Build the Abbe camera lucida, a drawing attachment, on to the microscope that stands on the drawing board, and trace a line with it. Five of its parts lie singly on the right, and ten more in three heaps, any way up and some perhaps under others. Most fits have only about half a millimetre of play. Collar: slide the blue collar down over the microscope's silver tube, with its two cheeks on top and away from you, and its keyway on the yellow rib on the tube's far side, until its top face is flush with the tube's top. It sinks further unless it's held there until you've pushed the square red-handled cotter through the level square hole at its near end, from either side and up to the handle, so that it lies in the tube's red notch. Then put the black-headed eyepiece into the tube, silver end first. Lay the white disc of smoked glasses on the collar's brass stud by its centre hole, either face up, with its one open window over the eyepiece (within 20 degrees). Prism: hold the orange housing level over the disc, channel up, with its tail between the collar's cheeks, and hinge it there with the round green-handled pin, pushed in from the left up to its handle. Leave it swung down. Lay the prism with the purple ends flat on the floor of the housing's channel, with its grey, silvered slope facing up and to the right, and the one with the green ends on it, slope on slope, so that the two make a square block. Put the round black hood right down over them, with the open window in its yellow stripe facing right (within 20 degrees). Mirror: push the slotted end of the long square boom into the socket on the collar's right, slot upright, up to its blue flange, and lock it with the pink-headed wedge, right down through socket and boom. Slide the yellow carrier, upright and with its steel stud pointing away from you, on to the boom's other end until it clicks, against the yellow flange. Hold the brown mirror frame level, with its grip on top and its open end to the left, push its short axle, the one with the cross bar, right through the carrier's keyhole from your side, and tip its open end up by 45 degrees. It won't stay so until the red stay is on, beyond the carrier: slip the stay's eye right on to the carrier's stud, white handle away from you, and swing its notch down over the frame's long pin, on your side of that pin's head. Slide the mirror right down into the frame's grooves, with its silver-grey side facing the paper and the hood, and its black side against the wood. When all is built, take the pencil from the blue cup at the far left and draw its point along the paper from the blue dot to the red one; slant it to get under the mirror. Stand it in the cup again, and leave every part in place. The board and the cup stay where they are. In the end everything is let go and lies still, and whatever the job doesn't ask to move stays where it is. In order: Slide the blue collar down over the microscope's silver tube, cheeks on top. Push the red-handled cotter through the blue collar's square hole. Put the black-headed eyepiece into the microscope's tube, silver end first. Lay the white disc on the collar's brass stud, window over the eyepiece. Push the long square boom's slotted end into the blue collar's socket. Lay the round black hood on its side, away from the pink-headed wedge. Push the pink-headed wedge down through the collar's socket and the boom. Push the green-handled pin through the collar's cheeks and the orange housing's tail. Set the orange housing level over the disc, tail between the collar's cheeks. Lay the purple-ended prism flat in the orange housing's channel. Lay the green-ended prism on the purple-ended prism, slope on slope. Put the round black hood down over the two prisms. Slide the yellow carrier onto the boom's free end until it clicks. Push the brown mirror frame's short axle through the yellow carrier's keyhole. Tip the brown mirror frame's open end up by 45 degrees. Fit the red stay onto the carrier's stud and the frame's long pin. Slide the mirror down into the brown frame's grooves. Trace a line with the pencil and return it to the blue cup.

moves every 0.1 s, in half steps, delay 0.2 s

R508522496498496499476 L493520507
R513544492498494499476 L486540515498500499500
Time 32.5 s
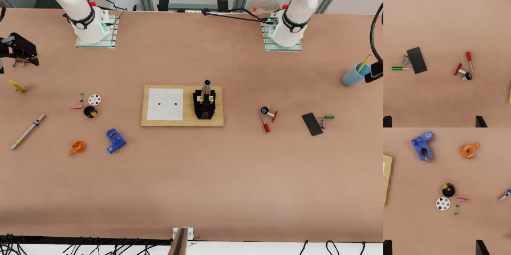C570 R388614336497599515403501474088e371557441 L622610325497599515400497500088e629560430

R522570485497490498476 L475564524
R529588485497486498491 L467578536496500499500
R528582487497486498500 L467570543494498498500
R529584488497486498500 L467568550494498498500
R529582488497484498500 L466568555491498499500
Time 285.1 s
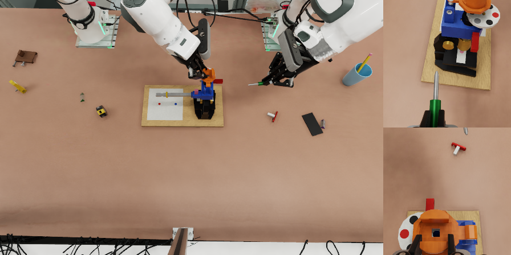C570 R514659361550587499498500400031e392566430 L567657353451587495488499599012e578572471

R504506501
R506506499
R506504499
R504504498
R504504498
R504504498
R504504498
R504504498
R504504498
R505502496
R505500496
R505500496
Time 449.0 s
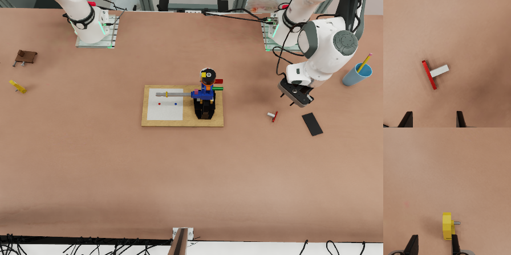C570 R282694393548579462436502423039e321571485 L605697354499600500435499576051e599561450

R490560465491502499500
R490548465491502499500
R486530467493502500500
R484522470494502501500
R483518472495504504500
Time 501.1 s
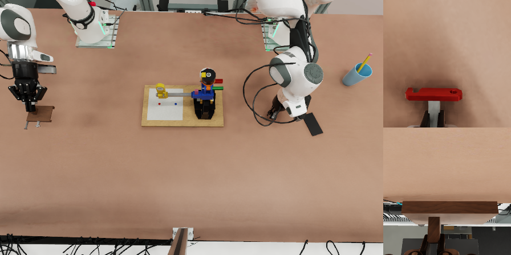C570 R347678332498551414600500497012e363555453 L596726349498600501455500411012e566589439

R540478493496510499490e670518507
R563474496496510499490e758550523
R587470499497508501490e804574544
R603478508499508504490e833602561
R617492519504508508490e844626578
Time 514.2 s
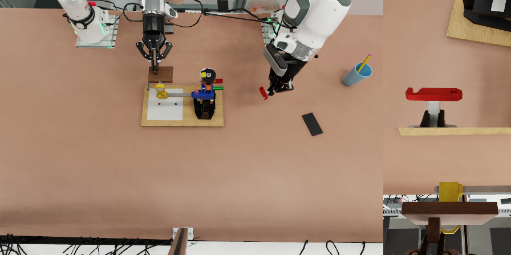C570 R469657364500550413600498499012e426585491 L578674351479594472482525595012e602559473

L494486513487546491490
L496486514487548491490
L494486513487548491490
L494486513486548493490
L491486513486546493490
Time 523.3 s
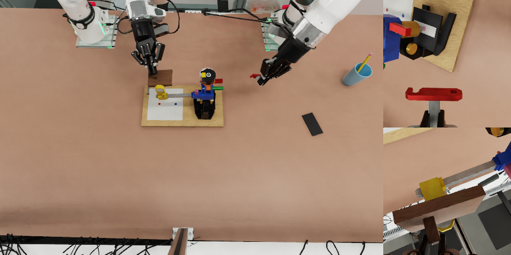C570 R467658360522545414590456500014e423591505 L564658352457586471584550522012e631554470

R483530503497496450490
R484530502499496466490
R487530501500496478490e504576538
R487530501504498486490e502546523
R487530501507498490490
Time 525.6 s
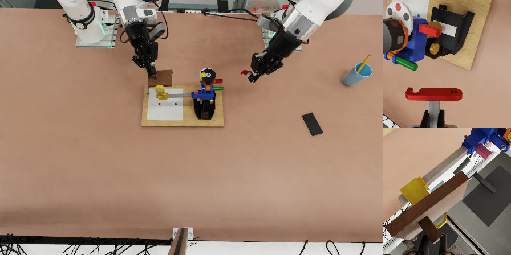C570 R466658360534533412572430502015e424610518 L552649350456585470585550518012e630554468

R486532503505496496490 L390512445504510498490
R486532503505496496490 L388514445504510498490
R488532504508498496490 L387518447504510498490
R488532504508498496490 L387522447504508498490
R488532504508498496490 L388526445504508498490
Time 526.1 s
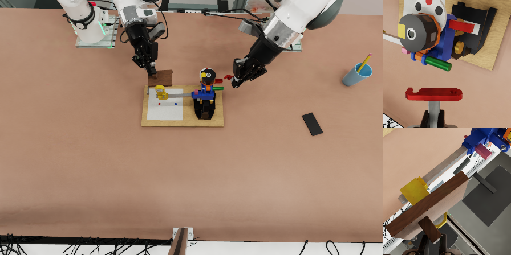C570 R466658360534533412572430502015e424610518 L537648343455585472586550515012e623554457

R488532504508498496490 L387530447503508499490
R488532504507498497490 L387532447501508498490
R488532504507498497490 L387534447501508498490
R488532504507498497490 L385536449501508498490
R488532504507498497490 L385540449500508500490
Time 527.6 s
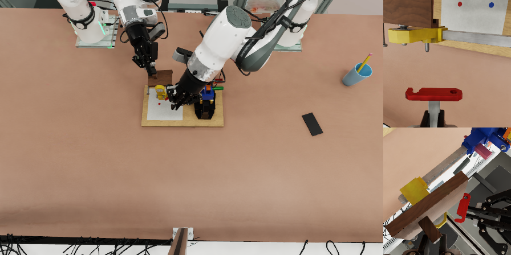C570 R466658360534533412572430502015e424610518 L485661329453585477587549503012e595572424

R486532503507498497490 L447540489
R488532504507498497490 L457534493
R488532504507498497490 L465530499499502497490
R488532504507498497490 L471530500
R486532503507498497490 L475528498
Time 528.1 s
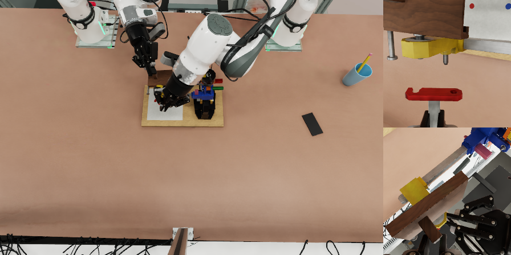C570 R466658360534533412572430502015e424610518 L475666330452585478587549501012e589577421

R488532504507498497490 L481526500
R486532503507498497490 L482526502
R486532503507498497490 L484524502
R488532504507498497490 L487524501
R486532503507498497490 L490524501
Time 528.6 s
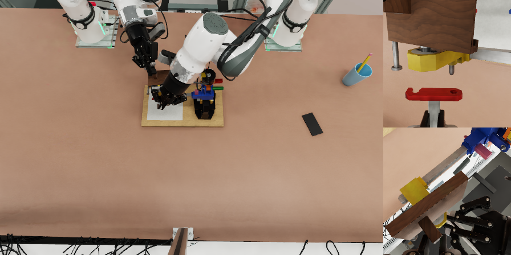C570 R466658360534533412572430502015e424610518 L473666332452585479587549501012e588578421

R486532503507498497490 L494524498
R486532503507498497490 L495526497
R486532503507498497490 L495526497
R488532504507498497490 L496526495
R488532504507498497490 L496526495
R488532504507498497490 L496526495
R488532504507498497490 L495522497
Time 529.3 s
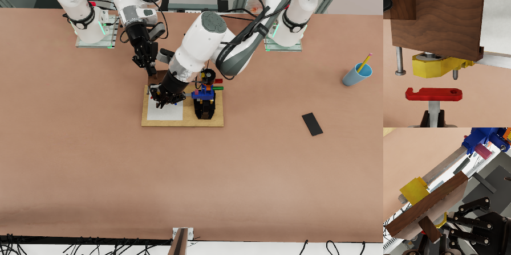C570 R466658360534533412572430502015e424610518 L472667333452585479587550501012e588578422

R486532503507498497490 L495516497
R486532503507498497490 L495506497
R488532504507498497490 L496500495
R488532504507498497490 L498494496
R488532504507498497490 L498494496
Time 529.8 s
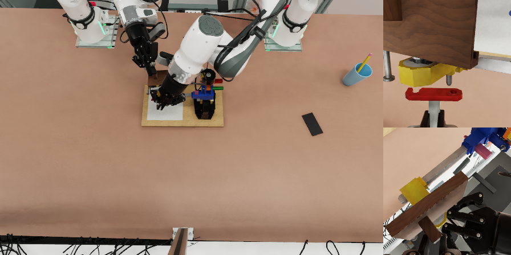C570 R466658360534533412572430502015e424610518 L472670333453586479588548501012e586579421

R488532504507498497490 L497496498
R488532504507498497490
R486532503507498497490
R488532504507498497490
R486532503507498497490
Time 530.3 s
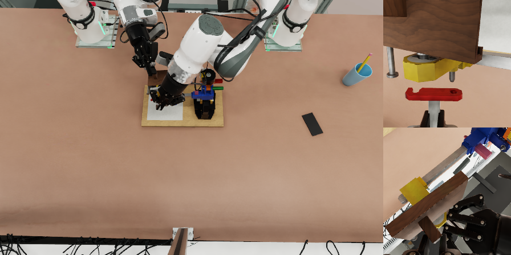C570 R466658360534533412572430502015e424610518 L471669333453585478587549501012e586579421

R486532503507498497490
R488532504507498497490
R486532503507498497490
R486532503507498497490
R488532504507498497490
R488532504507498497490
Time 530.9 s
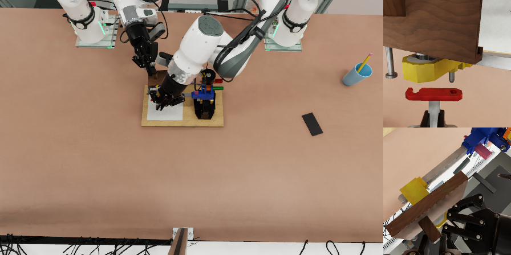C570 R466658360534533412572430502015e424610518 L471670333453585478587548501012e586579421

R486532503507498497490
R486532503507498497490
R486532503507498497490 L501500503501502498490
R488532504507498497490 L499500504
R488532504507498497490 L498498506503500499490
R488532504507498497490 L498498506
R486532503507498497490 L497500508504500501490
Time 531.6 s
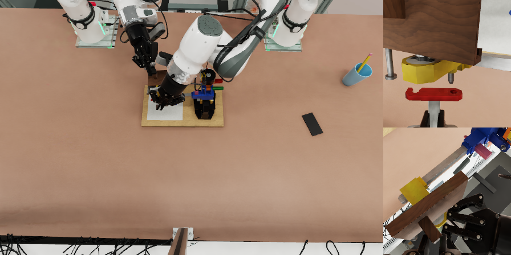C570 R466658360534533412572430502015e424610518 L471670333453586479588548501012e586579421

R486532503507498497490 L497500508
R488532504507498497490 L496500509506500499490
R486532503507498497490 L496498509
R486532503507498497490 L495498511
R486532503507498497490 L495498511
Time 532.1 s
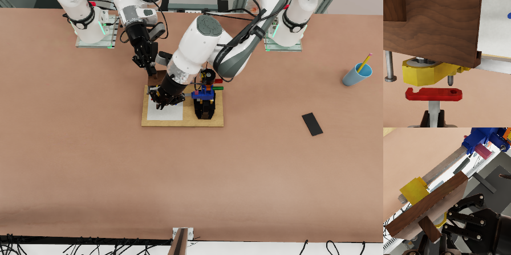C570 R466658360534533412572430502015e424610518 L472670334454587481588547502012e586579421

R488532504507498497490 L494500513
R486532503507498497490 L496500514
R486532503507498497490 L497500515
R488532504507498497490 L500500514
R488532504507498497490 L502500516
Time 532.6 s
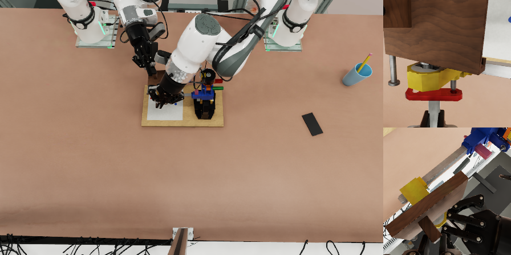C570 R466658360534533412572430502015e424610518 L471670335454587481588547502012e586579421

R486532503507498497490 L503500514
R486532503507498497490 L504500512
R486532503507498497490 L504500512
R488532504507498497490 L504500512
R486532503507498497490 L505500511
R486532503507498497490 L505500511
R488532504507498497490 L505500511
R488532504507498497490 L505500511
R486532503507498497490 L503498509
R486532503507496497490 L503500507
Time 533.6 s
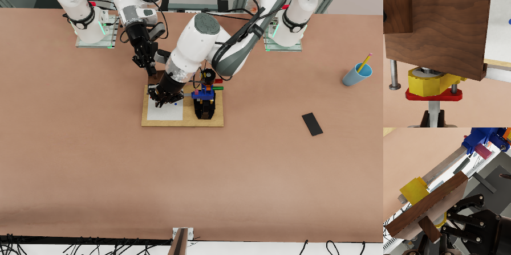C570 R467658360534533412572430502015e424610518 L471670336454587481588547502012e586579422

R486532503507498497490
R488532504507498497490 L501500496
R486532503507498497490 L502500494
R486532503507498497490 L502500494
R486532503507498497490 L502500494
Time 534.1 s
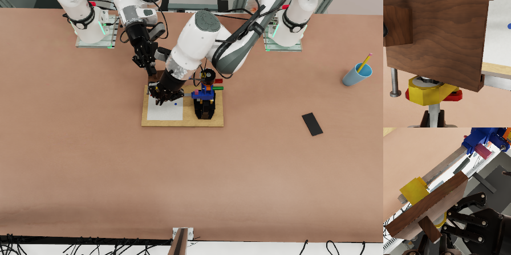C570 R467658360534533412572430502015e424610518 L471670338454587482588547502012e586578423

R488532504507496497490 L502500494
R486532503507498497490 L502500494
R486532503507498497490 L502500494
R486532503507498497490 L502500494
R488532504507496497490 L501500496
R486532503507498497490 L501500496
R486532503507496497490 L499502497
R486532503507496497490 L500502500503500499490
R488532504507496497490 L501502503504500501490
R486532503507498497490 L499504504506500499490
R488532504507496497490 L500504507506502499490
R488532504507496497490 L501506510507502497490
R486532503507498497490 L499506509507502497490
R486532503507498497490 L499504509507504497490
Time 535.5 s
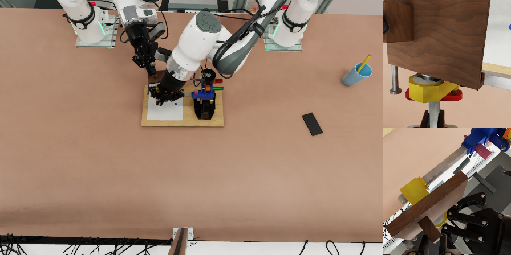C570 R467658360534533412572430502015e424610518 L471670338454587482588548504012e586578423

R486532503507498497490 L499504509507504497490
R486532503507498497490 L499504509507504497490
R486532503507498497490 L499504509504504498490
R486532503507498497490 L498504506
R486532503507498497490 L501504503
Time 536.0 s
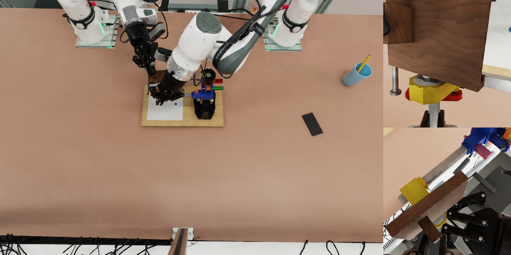C570 R467658360534533412572430502015e424610518 L471670338454587483588547505012e586578423

R486532503507498497490
R486532503507498497490
R486532503507498497490
R486532503507498497490
R486532503507498497490
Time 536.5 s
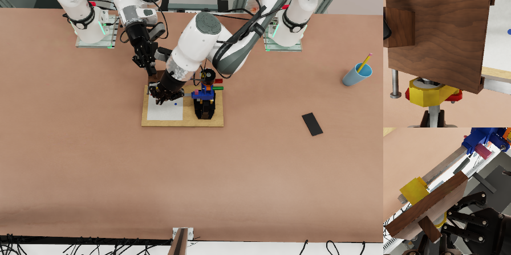C570 R467658360534533412572430502015e424610518 L471670339454587485588547504012e587578422

R486532503507498497490
R486532503507498497490 L500504500501500496490
R486532503507498497490 L499504502499500490490
R486532503507498497490 L499504502498500484490
R486532503507498497490 L499502502494500480490
R486532503507498497490 L499504502494498477490
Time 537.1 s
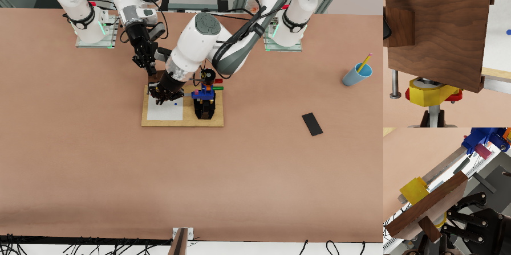C570 R467658360534533412572430502015e423610518 L471670339455588486589546504012e586579422

R486532503507498497490 L499504502493496474490
R486532503507498497490 L500504500495496475490
R486532503507498497490 L500504500496496473490
R486532503507498497490 L500504500496496473490
R486532503507498497490 L500504500496494473490
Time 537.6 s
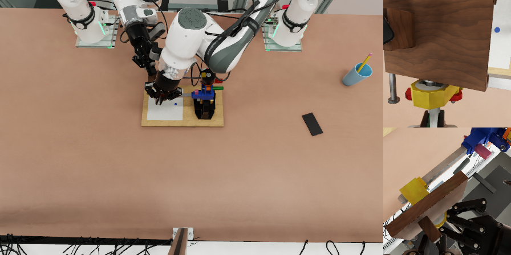C570 R467658360534533412572430502015e423610518 L470670339466593485594535501012e582581422

R486532503507498497490 L500504500495494475490
R486532503507498497490 L500504500495494478490
R486532503507498497490 L500504500495494482490
R486532503507498497490 L500502500496494488490
R486532503507498497490 L500502500494494491490
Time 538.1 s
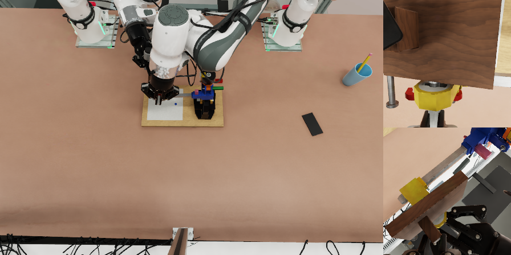C570 R467658360534533412572430502015e423610518 L470671339477596486597523501012e578585422

R486532503507498497490 L500502500494494494490
R486532503507498497490 L500500500494494494490
R486532503507498497490 L500500500494496494490
R486532503507498497490
R486532503507498497490
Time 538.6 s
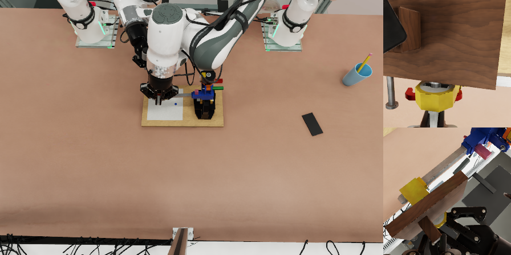C570 R467658360534533412572430502015e423610518 L470671339481597485598520502012e577587422

R486532503507498497490
R486532503507498497490
R486532503507498497490
R486532503507498497490
R486532503507498497490
R486532503507498497490 L499502502502500501514
R486532503507498497490 L499502502502500501512
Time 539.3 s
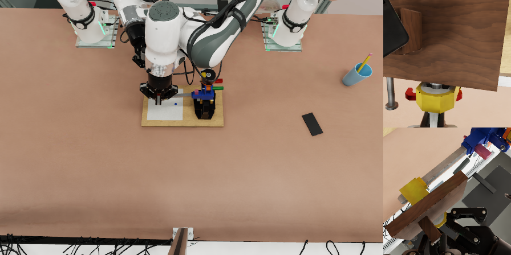C570 R467658360534533412572430502015e423610518 L470671339482597483598518503012e576587423

R486532503507498497490 L499502502502500501512
R486532503507498497490 L495496497
R486532503507498497490 L492490495497500505500
R486532503507498497490 L490488493497500505500
R486532503507498497490 L490488493497500505500
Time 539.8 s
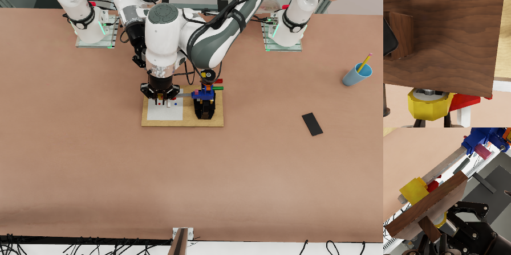C570 R467658360534533412572430502015e423610518 L472673340484598484599516503024e576587423

R486532503507498497490 L493490496
R486532503507498497490 L497492498
R486532503507498497490 L497494501
R486532503507498497490 L501496503
R486532503507498497490 L501496503
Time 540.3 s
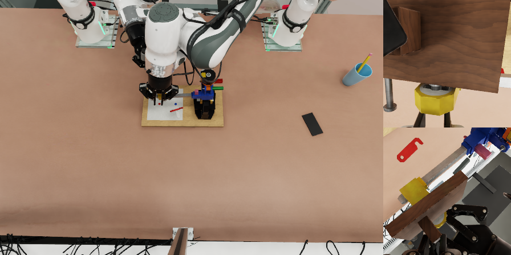C570 R467658360534533412572430502015e423610518 L470672339482597483598518503024e576587423

R486532503507498497490
R486532503507498497490
R486532503507498497490
R486532503507498497490 L502502504
R486532503507498497490 L503502502
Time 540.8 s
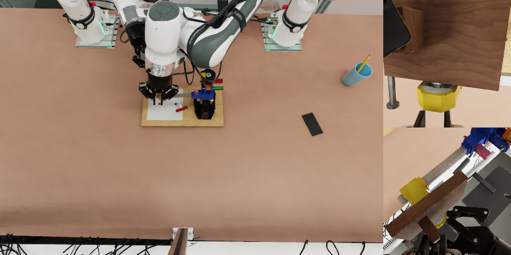C570 R467658360534533412572430502015e423610518 L470671339482597483598519503024e576587423

R486532503507498497490 L503502502
R486532503507498497490 L503502502
R486532503507498497490 L503502502
R486532503507498497490 L503502502
R486532503507498497490 L503502502
R486532503507498497490 L503502502
R486532503507498497490 L503502502
R486532503507498497490
R486532503507498497490
R486532503507498497490
R486532503507498497490
R486532503507498497490
R486532503507498497490
R486532503507498497490
R486532503507498497490
R489528502506498499490
R492522502505498503490
R494516501503498507490
R497508501502500511490e501514506
R499504502502500516490e503504499
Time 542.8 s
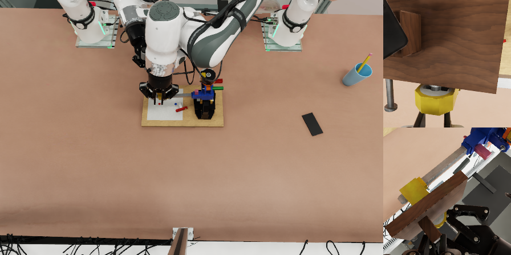C570 R467658360534533412572430502015e423610518 L471671339482597483598518503024e576587423

R499502502501502520490
R497502501502502526490
R497504498502502530490
R495506497505502532490
R495506497507502533490
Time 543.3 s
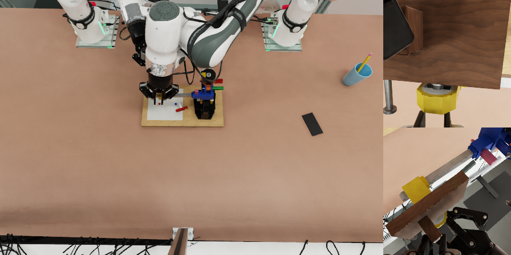C570 R468657360531535412580440504015e424609517 L471671339482597483598518503024e576587423

R495508497509502534490
R495510497510502535490
R495510497509502537490
R494512498511500538490
R494512498511500538490
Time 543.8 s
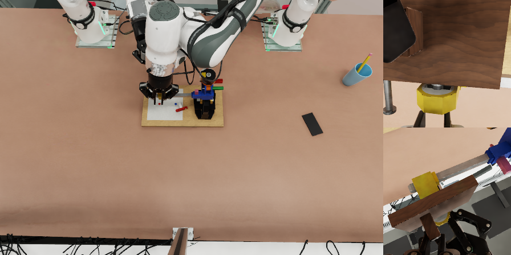C570 R468656360521540411591459503013e424601511 L471671339482597483598518503024e576587423

R494514498512500537490
R494514498512498537490
R494514498509498537490
R494514498510498533490e497450421
R494514498508498532490
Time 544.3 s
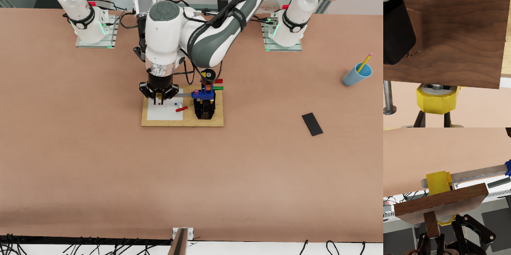C570 R468655360510545411598481501012e424587498 L471671339482597483598518503024e576587423

R494514498507498522490
R493516500506500513490
R492516502506500506490
R493516503
R493516503
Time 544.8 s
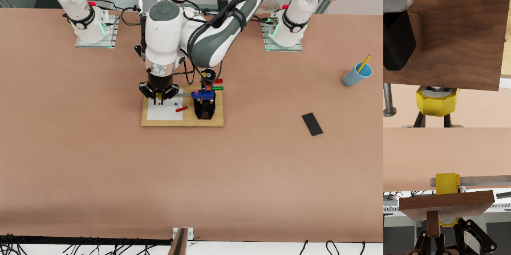C570 R469655359503548412600495501011e424581488 L471671339482597483598518503024e576587423

R493516503e502502501
R493516503e502502501
R494514501
R496512499
R494512501
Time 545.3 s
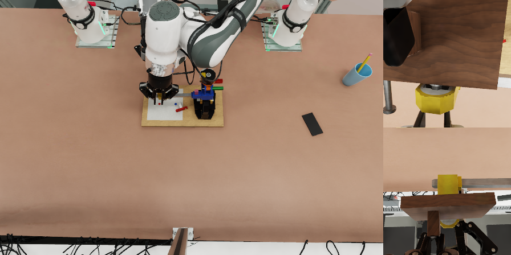C570 R468656360503548413600497501011e424581487 L471671339482597483598518503024e576587423

R494512501
R494512501
R494512501
R494512501
R494512501
R494512501
R494512501
R494512501
R497506501
R499502502500500500490
R499502502500500500524e503506509
R499502502500500500524
R500502500500500500524
R503498499498500499516
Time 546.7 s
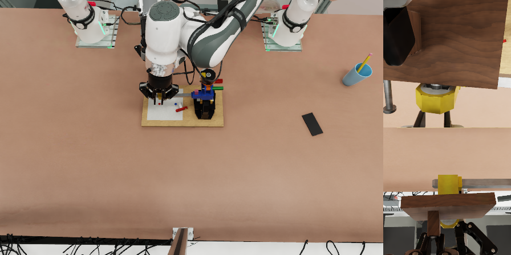C570 R468656360502549413600497501015e424581487 L470671339482597483598519503024e576587423

R506494499
R507492500
R508492498
R506492499
R506492499
R503494499
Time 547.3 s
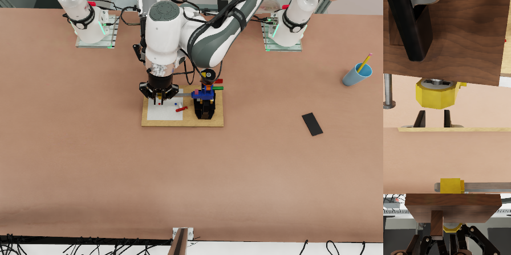C570 R468657360502550413600497501035e424581487 L470671339482597483598519503024e576587423

R502496501
R502498501
hold
hold
hold
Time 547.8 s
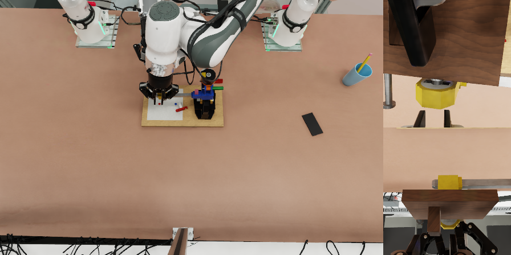C570 R468656360502549413600497501035e425582488 L470671339482597483598519503024e576587423

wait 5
R500498507
R498494513
R495490523498500499500
R487486530496500499500e486506543
R469484537496498499500e475508563
R449484538493496503500
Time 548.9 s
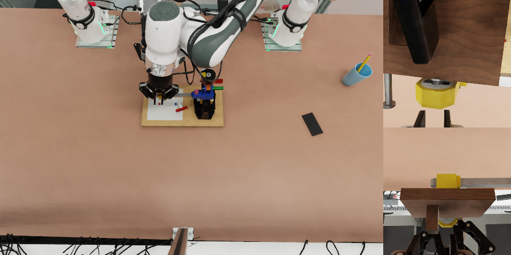C570 R469655361503548412600496501035e424582490 L471671339482597483598518503024e576587423

R425486530492492504500
R405490524493490507500
R418498515496494507500
R411498504497494505500
R408496494498494503500
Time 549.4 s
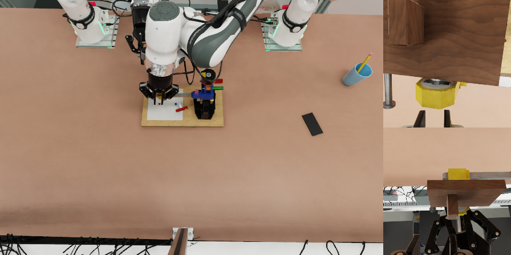C570 R461650366507545411600495505035e418583501 L471671339482597483598518503024e576587423

R407494489499494504500
R401490480498492506500
R401490476499490509500
R401488468500488512500
R398486462501488513500
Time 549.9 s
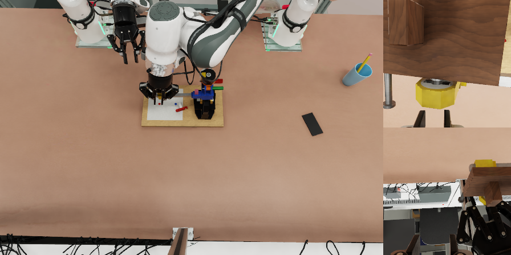C570 R448647364511544411599492508035e411583510 L471671339482597483598518503024e576587423

R400488456503488514500
R402490452503488514500
R425502468504490512500
R428504464506492513500
R425502458505492515500
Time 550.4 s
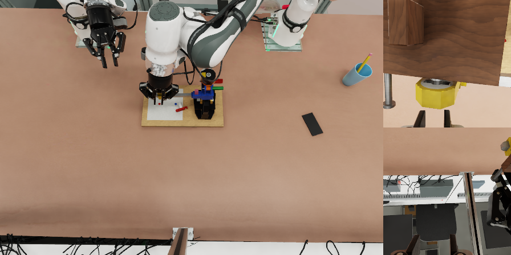C570 R433640355517544412599491515035e409584513 L471671339482597483598518503024e576587423

R416498445505490515500
R425506453506492513500
R424508452507494514500e518480459
R430514457507494514500
R437518458508494513500
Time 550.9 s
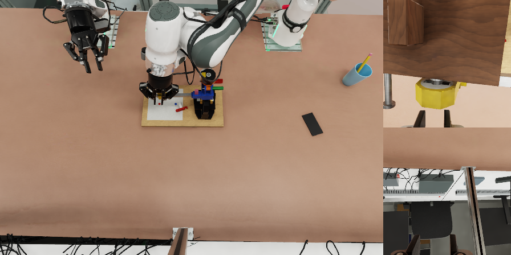C570 R424635347522543413598492520035e410582510 L470671339482597483598518503024e576587423

R442522462510494514500
R449530471511496512500
R456532476511496512500
R464536479512496510500
R467538478512496510500e491462456
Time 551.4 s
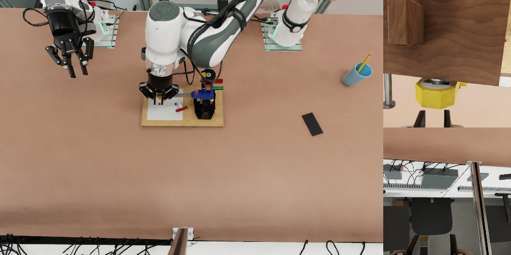C570 R416630340523543413597494523035e412581506 L470671339482597483598518503024e576587423

R468538479512496510500
R469538477513496509500
R470538476513496509500
R470536476512496508500
R474538478512496508500
